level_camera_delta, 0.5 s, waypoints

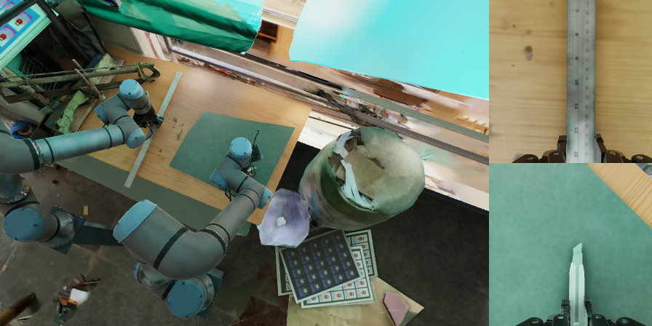R -9 1239 358, 0 100 1, 31 0 -95, 16. L -431 1232 589, 0 100 0, -95 0 31, 30. Camera 1273, 0 95 30, 100 0 0

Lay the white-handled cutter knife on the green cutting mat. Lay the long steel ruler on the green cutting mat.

R499501499500500500484 L668505458500500500470
